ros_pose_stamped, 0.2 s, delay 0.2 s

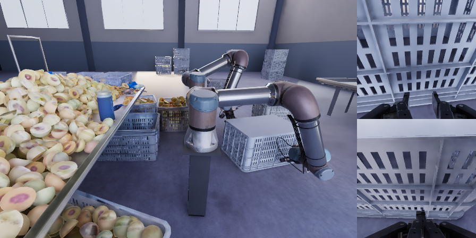R -344 -428 156, -24 51 -82, 93 36 -5, 1. L -641 -96 70, 17 -75 -65, -98 -21 -1, 40. Camera 62 991 804, 5 -92 -38, -100 -6 1
right_pose: {position: {x: -0.3437, y: -0.4279, z: 0.1561}, orientation: {x: -0.545, y: -0.784, z: -0.148, w: 0.259}}
right_gripper: {position: 0.0007}
left_pose: {position: {x: -0.6411, y: -0.0955, z: 0.0697}, orientation: {x: 0.706, y: -0.570, z: 0.330, w: 0.262}}
left_gripper: {position: 0.0403}

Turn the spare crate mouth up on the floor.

right_pose: {position: {x: -0.4520, y: -0.4672, z: 0.2110}, orientation: {x: -0.566, y: -0.751, z: -0.131, w: 0.315}}
right_gripper: {position: 0.0002}
left_pose: {position: {x: -0.5858, y: -0.0942, z: 0.0218}, orientation: {x: 0.726, y: -0.517, z: 0.371, w: 0.261}}
left_gripper: {position: 0.0876}
